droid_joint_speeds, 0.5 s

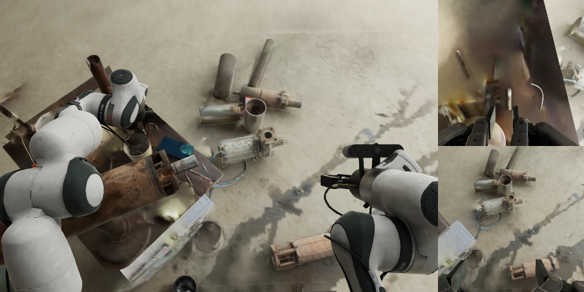R joints -2 -64 -10 -163 -6 127 -6, 348 -364 390, 47 1 -88, -2 -100 -2, 89. L joints 9 44 -14 -91 18 136 -44, 712 276 62, 7 5 -100, 48 -88 -1, 27. Camera 71 -13 1158, 44 -3 -90, -3 -100 1

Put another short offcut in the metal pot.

[0.00, 0.00, 0.00, 0.00, 0.00, 0.00, 0.00, 0.01, -0.02, 0.09, 0.02, 0.03, 0.02, 0.06, -0.01, 0.71]
